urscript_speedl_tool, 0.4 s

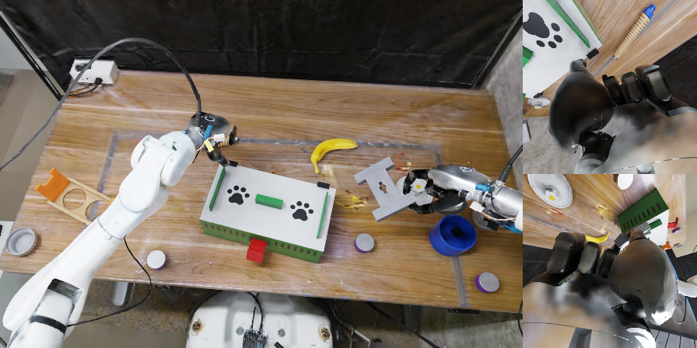R 335 788 341, -49 87 -6, 11 0 -99, 23, tips -27 -145 238, -26 -178 239, -7 -144 142, 13 -146 137, 32 -150 128. L -88 839 494, 10 100 0, 9 -1 100, 45, tips -36 142 233, -38 199 235, -12 153 144, 5 159 133, 24 162 123. Camera 1038, 0 89 46, 100 0 0

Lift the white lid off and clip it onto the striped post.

speedl(in_tool([0.000, 0.000, 0.000, 0.00, 0.00, 0.00]), a=5) # right
rq_move(255) # right
set_thumb([0.000, 0.000, 0.000]) # right
set_index([0.000, 0.000, 0.000]) # right
set_middle([0.000, 0.000, 0.000]) # right
set_ring([0.000, 0.000, 0.000]) # right
set_little([0.000, 0.000, 0.000]) # right
speedl(in_tool([-0.086, -0.074, -0.002, 0.01, 0.07, 0.13]), a=5) # left
rq_move(136) # left
set_thumb([0.000, 0.000, 0.000]) # left
set_index([0.000, 0.000, 0.000]) # left
set_middle([0.000, 0.000, 0.000]) # left
set_ring([0.000, 0.000, 0.000]) # left
set_little([0.000, 0.000, 0.000]) # left
